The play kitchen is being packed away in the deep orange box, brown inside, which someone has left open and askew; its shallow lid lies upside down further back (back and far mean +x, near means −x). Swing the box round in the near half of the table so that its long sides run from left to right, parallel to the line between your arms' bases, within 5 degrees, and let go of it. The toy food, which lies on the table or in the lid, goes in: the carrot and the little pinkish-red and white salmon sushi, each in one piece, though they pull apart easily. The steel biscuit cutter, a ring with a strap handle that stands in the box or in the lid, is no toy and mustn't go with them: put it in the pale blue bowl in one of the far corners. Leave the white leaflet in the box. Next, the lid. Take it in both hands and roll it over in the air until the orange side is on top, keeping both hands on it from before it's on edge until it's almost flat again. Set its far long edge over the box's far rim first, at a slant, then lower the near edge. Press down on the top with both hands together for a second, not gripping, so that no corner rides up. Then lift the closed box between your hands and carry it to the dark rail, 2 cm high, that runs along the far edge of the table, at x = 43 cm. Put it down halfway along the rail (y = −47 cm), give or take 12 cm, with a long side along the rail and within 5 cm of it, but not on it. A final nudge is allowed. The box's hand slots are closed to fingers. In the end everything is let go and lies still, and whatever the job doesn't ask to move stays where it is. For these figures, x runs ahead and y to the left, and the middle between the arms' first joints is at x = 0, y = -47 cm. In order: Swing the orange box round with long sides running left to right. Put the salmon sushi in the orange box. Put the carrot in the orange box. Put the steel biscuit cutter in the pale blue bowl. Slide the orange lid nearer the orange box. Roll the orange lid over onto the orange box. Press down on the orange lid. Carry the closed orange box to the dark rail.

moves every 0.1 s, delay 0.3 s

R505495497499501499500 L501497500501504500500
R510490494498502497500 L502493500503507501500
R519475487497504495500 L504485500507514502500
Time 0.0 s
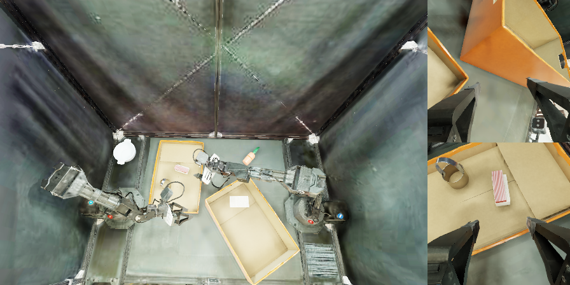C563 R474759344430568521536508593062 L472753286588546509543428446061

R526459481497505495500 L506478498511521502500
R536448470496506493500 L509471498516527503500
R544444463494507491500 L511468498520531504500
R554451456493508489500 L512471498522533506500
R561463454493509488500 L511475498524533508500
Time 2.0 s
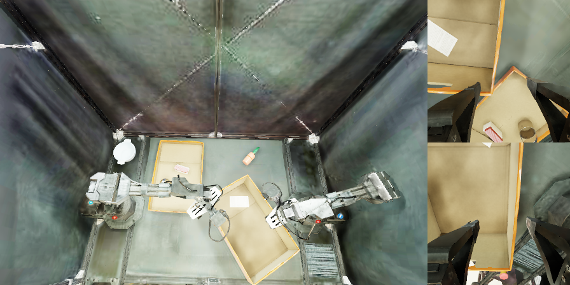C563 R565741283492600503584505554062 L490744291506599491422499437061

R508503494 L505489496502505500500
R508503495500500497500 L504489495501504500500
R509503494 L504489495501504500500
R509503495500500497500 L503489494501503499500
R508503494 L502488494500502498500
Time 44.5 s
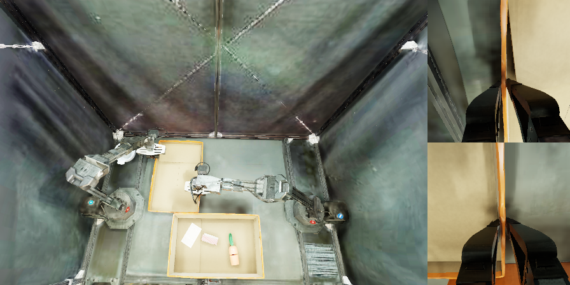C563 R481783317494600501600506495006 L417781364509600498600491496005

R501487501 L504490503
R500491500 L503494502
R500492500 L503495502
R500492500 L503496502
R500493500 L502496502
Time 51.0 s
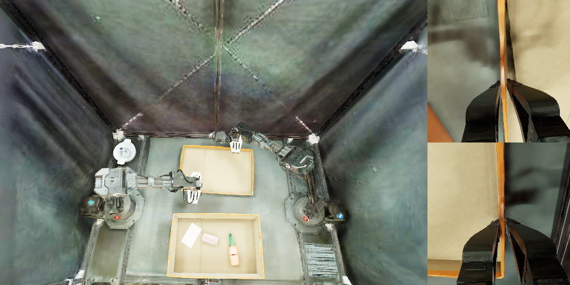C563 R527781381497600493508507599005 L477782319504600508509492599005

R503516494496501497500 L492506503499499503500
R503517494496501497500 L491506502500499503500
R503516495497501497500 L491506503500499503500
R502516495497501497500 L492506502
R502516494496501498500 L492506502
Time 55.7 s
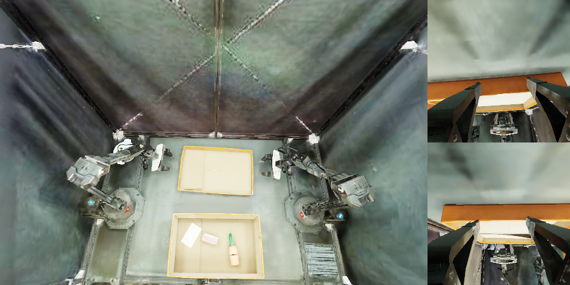C563 R559778350440579511491507401061 L442781357560580498506498600060

R501514491493500499500
R501514491493500499500
R501515491493501499500
R501515491493501499500
R501515491493500498500
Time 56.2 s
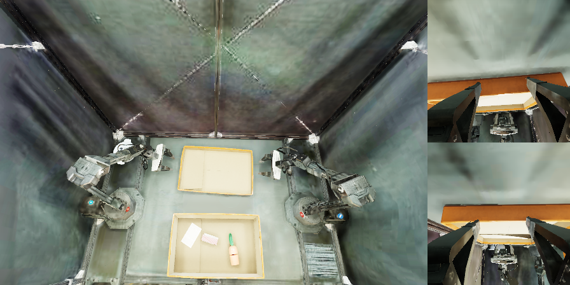C563 R560778350440579511491507401061 L442781357560580498506498600060

R502515491493500498500
R502515491493500498500
R501515491493501499500
R501514492493501499500
R501514492493501499500
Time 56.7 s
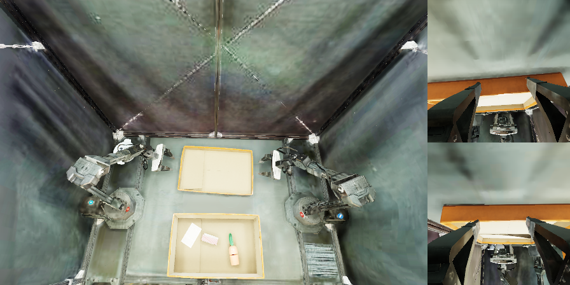C563 R560778350440579511491507401061 L441781357560580498506498600060

R502515491493501498500
R502515491493501498500
R501515492493500498500
R501514492493500499500
R501514492493501499500
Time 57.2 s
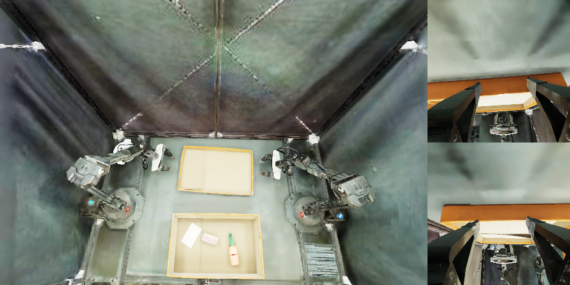C563 R560778350440579511491507401061 L441781357560580498506498600060

R501514492493501499500
R501514492493501499500
R500523488491500497500 L506500497500499500500
R498531484488498496500 L512501495500498500500
R491529482489498497500 L518501491
R484522483492499498500 L521501489
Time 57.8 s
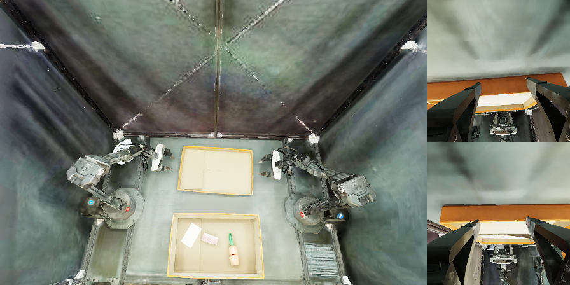C563 R560779349440579510491506401061 L442781357560580498506499600060

R483516486494500499500 L518500490
R486514487494500499500 L515500492
R490513489494501498500 L512500494
R491513490494501498500 L511500494
R493512492495501498500 L509500495
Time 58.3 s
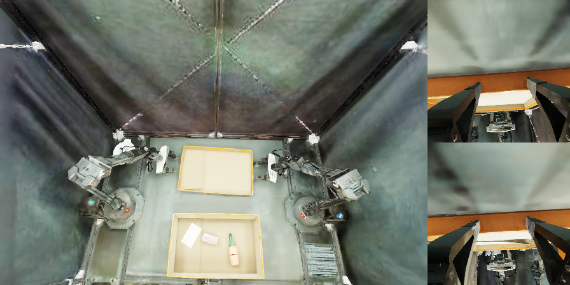C563 R555783345441580505493501400061 L448781355560580499504498600060

R495512493495501499500 L508499496
R492508491495499500500 L511496493500501499500
R488505489494497501500 L514493492499503497500
R486503488494496502500 L518490489499504496500
R484500488494496503500 L520488488499504495500
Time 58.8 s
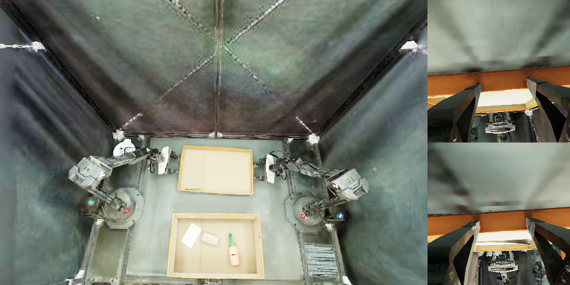C563 R553784345441581506491501400061 L450781354560580500503498600060

R484500489495496503500 L520488489500504495500
R484501489495496503500 L520488490500504496500
R483501490495496503500 L519489490500504496500
R484501490496496503500 L519489490500504496500
R484501490496496503500 L519489490500504496500
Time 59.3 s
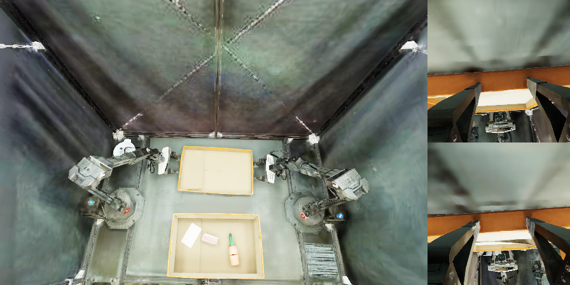C563 R553783344441581505492500400061 L450781353560580499504499600060

R484501490496496503500 L519489490500504496500
R484502490496496502500 L519489490500504496500
R484502490496496502500 L520489490500504496500
R484495490497496502500 L519482491501504495500
R484488490498497503500 L519474490502504495500
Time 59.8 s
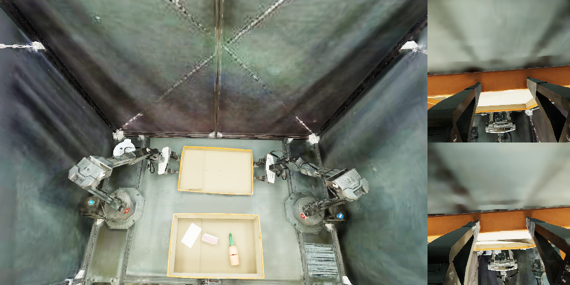C563 R553783345440580505492500400061 L450781353560580499503499600060

R485475491501497503500 L518461491505504494500
R485465491503496504500 L517452491508504493500
R485462491505496504500 L517449491510504492500
R485462492506496505500 L516450489510504492500
R484467491509495506500 L515456487512505490500
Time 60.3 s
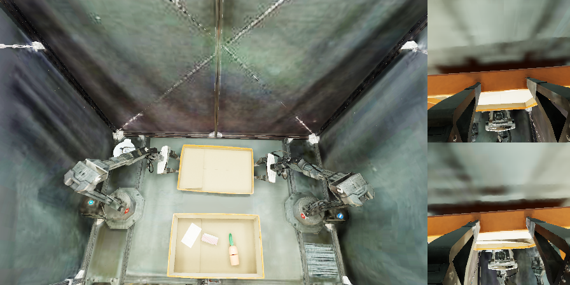C563 R553777345440579508492504400061 L450775354562579501503496600060

R485472491511494507500 L514460487514506489500
R485479490512494509500 L515466486515507487500
R485484488512493509500 L515470486516508486500
R485489487512492509500 L515474485517509486500
R485491488512491510500 L515476485517509486500
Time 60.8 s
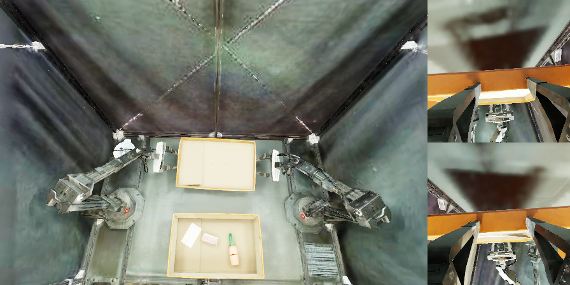C563 R552761346434572522493524403061 L450758354569571515503476597060

R485493488512490510500 L515477485517510486500
R486492489512490510500 L516478485517511486500
R486492489512489511500 L515478485518513486500
R487493490513488511500 L515479484518514486500
R487493491514487511500 L514478484520514486500
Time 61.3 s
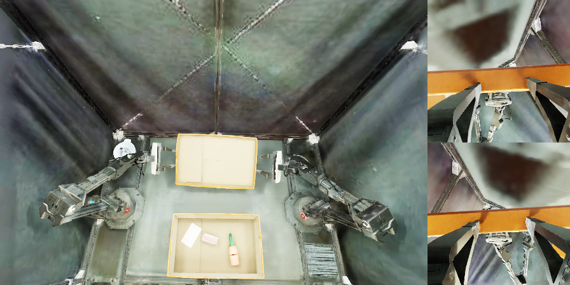C563 R551753347424554536495551414061 L450750354580553529502450587061

R488494491515486511500 L514479484521515486500
R488495491516484511500 L513482484522517487500
R489496491517483511500 L512483485523518487500
R489495491519481510500 L511484484525520488500
R490496491520480509500 L511484484526521489500
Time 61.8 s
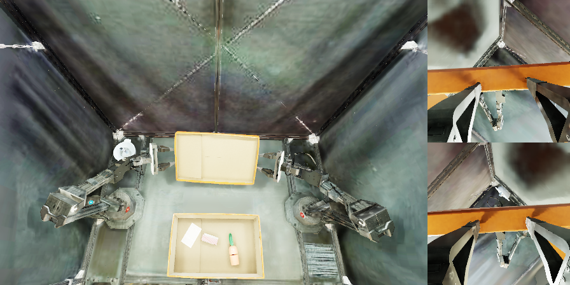C563 R551746349413530539497575434061 L450742354590530532501426567061

R491495493522478509500 L510484485528522490500
R491492496524477508500 L510482488530523490500
R491491496527475506500 L510480490533526492500
R491492496528473505500 L509481490534527494500
R490493494529471502500 L509481487536528496500
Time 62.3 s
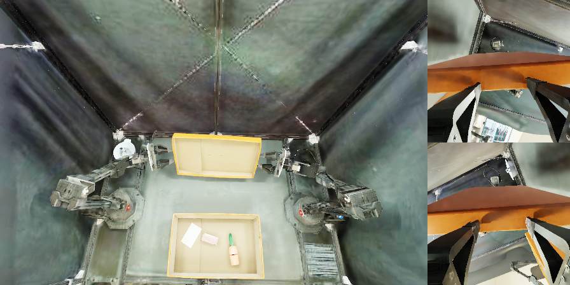C563 R550741349403507525498595468061 L450737353598507519501406533061

R490493491529471500500 L510483483536529498500
R490493486531470496500 L510483477538530502500
R489492481532469493500 L510483472539531505500
R488492475533469490500 L510482466541530509500
R487489470534470488500 L511479462542529510500
